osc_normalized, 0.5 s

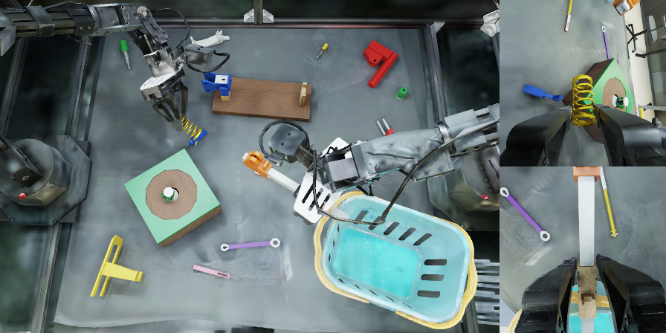R -56 -93 142, 6 27 -96, 84 -54 -9, 18. L 100 157 104, -69 -33 -65, -71 13 69, 24. Camera -248 -5 862, 32 2 -95, 2 -100 -2

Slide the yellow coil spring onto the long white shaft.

[-0.012, 0.006, 0.006, -0.024, -0.101, -0.033, 1.00, -0.130, -0.246, 0.129, -0.516, -0.028, -0.076, 1.00]
